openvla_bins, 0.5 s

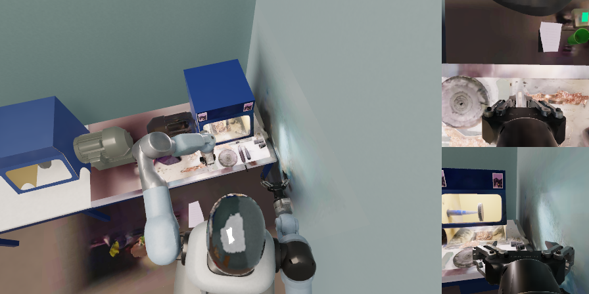R 270 123 1245, -8 -76 65, 100 -8 3, 104. L -75 110 1447, 0 45 89, -97 23 -12, 19. Camera 1357, 0 -45 -89

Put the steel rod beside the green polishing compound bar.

128 128 128 128 128 128 255 129 120 111 128 128 128 51
